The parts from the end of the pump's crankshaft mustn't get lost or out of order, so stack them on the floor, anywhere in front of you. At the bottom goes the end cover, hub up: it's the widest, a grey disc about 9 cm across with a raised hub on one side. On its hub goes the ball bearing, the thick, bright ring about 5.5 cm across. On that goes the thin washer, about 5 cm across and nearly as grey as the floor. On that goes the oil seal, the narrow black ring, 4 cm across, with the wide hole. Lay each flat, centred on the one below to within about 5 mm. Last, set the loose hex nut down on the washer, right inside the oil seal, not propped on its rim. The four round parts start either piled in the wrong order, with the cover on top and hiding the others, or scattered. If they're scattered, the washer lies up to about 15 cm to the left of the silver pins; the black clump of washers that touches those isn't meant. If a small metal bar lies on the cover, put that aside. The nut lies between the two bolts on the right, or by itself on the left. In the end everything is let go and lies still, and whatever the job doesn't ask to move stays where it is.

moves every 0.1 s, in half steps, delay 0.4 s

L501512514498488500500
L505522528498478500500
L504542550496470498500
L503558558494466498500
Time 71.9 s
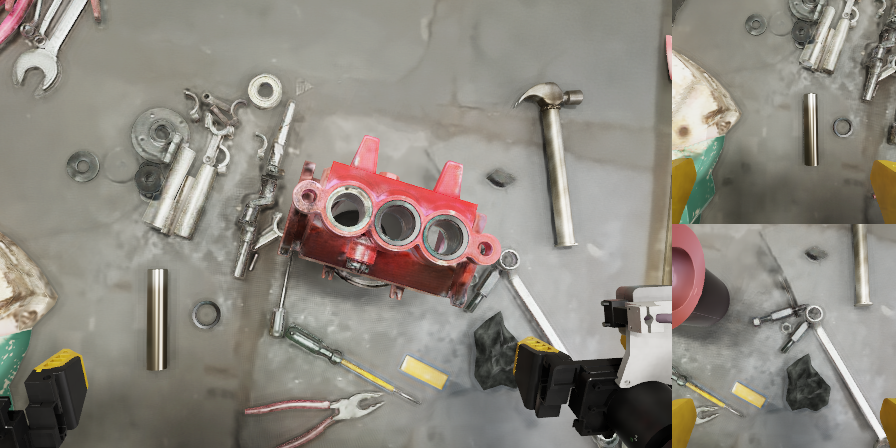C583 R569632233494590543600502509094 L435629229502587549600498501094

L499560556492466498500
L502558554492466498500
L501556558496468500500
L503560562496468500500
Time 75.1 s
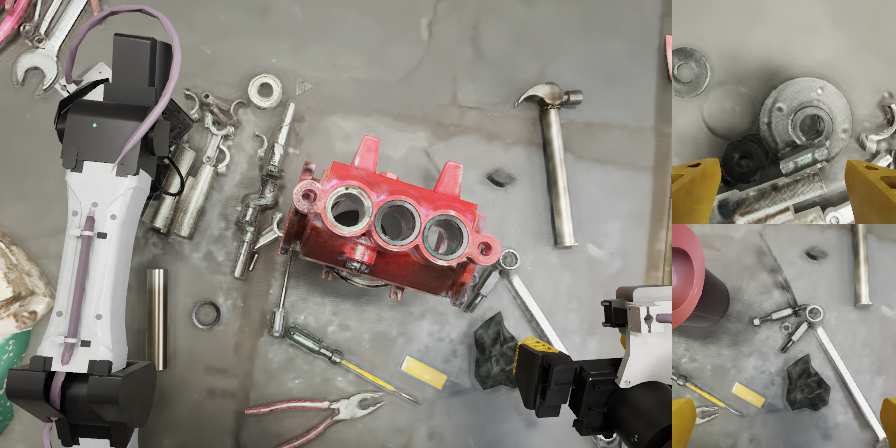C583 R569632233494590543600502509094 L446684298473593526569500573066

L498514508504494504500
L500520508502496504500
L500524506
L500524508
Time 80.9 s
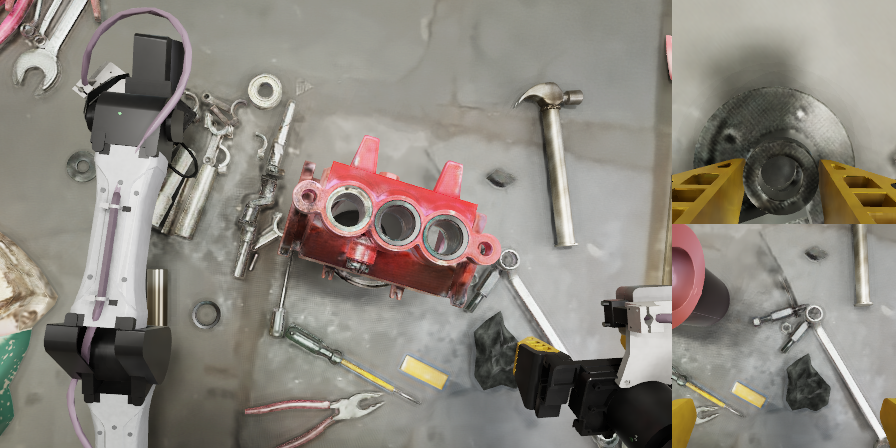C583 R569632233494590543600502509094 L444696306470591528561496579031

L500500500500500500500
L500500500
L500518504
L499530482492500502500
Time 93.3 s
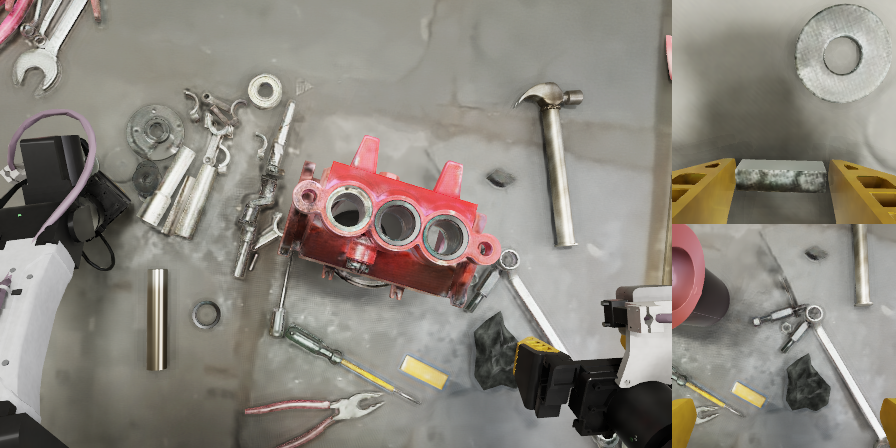C583 R569632233494590543600502509094 L423703275478595523571499570053

L497474512504500500500
L495448524508500502500
L501420530510510502500
L506396540512518503500
L527410557512522503500
L547426576516524503500
L556448581514524501500
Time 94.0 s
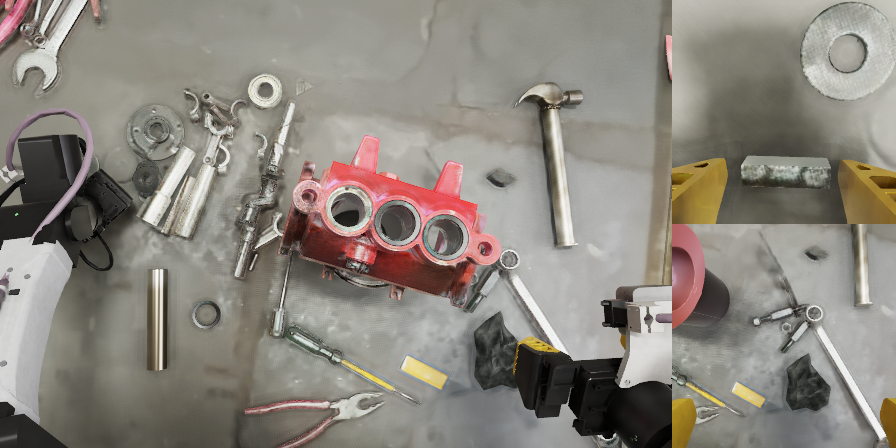C583 R569632233494590543600502509094 L422701274478595522571500570059

L571478575506526500500
L573494571502524500500
L567490569504522500500
L567484571506524500500
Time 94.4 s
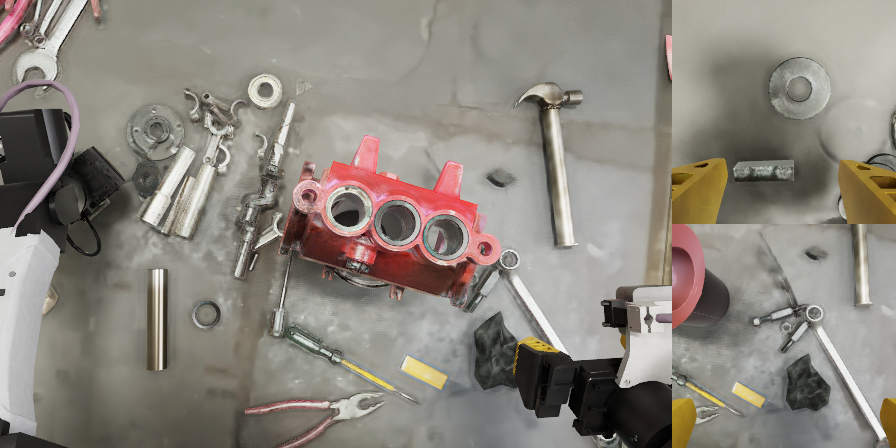C583 R569632233494590543600502509094 L424690282478593528576499564059

L563480569506524498500
L557480561506522498500
L552488550504522498500
L548494540504522498500
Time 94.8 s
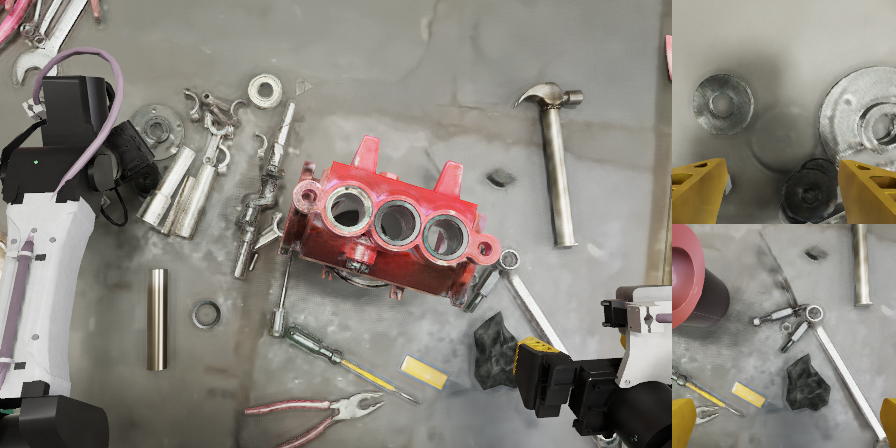C583 R569632233494590543600502509094 L433691292480593530583500555059

L544496536504520498500
L541494528504518498500
L535490522504514496500
L529492515504512496500
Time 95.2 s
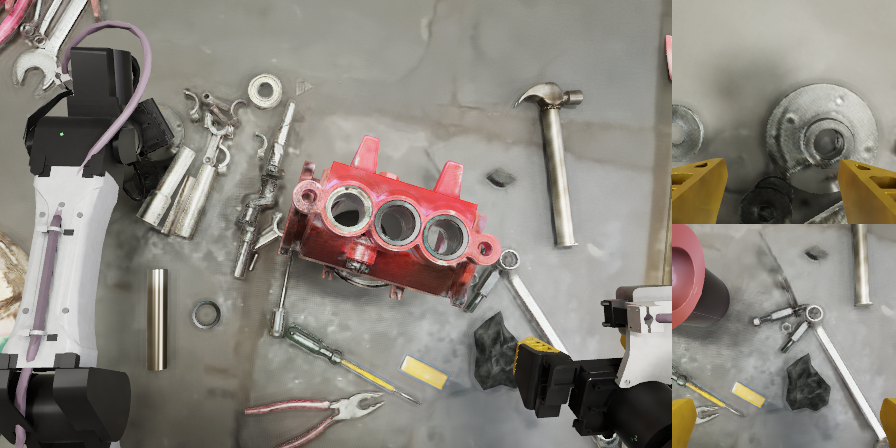C583 R569632233494590543600502509094 L439691301482593532588500547059

L525496513504510496500
L526502511504510496500
L526508509502510496500
L524518503500510496500
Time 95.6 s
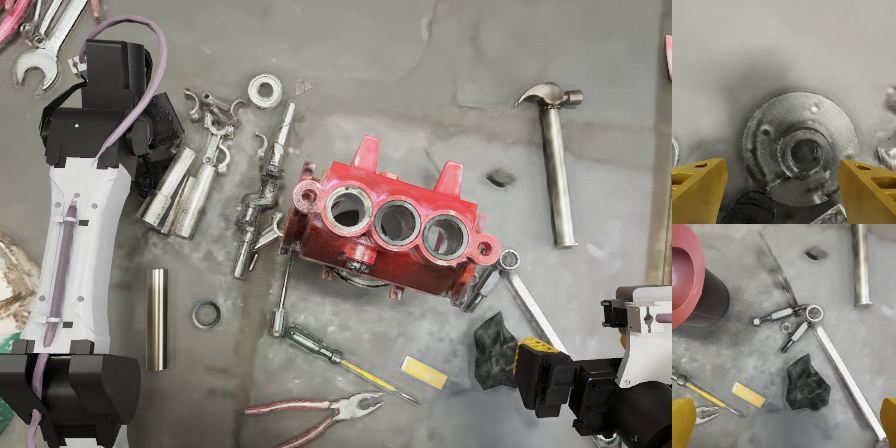C583 R569632233494590543600502509094 L442693303484593534591501542059

L524516501498508496500
L524510497498508496500
L524502499498506496500
L524502497498506496500
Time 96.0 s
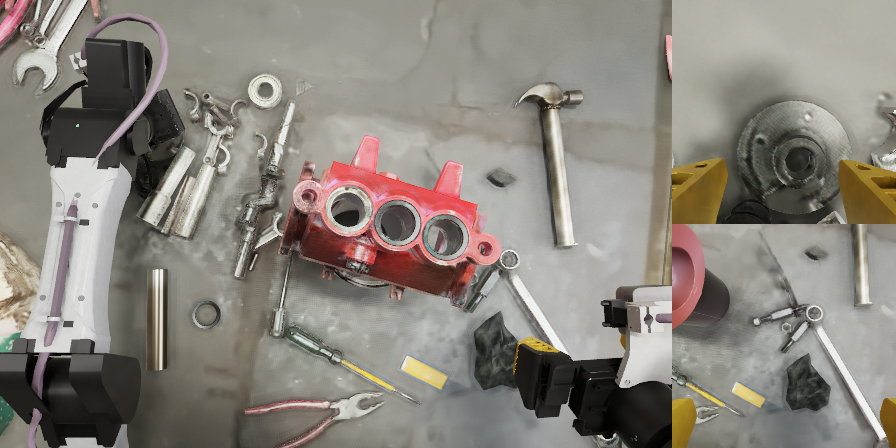C583 R569632233494590543600502509094 L442693305484592536592500540059

L524498499500506496500
L524498499500506496500
L520498499498504496500
L514494501
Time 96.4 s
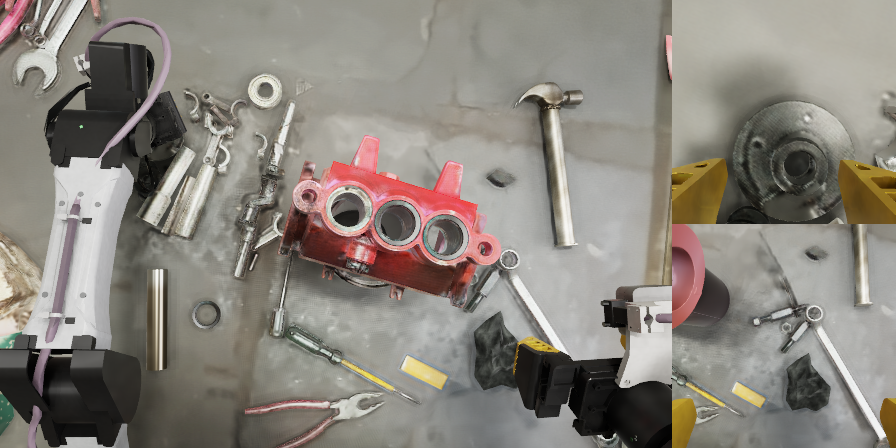C583 R569632233494590543600502509094 L442695305484592536592500539059

L504494502
L500492508
L500492508
L498492508
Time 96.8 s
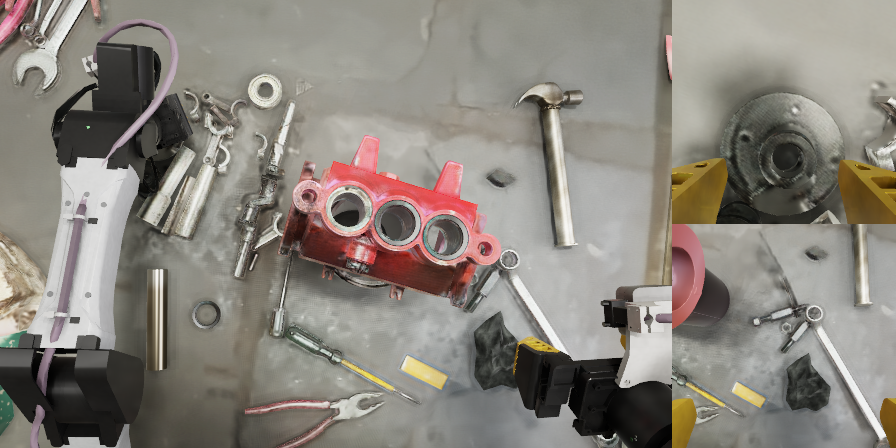C583 R569632233494590543600502509094 L445696304486593535593500537059

L498496504
hold
L498506498
L498504498
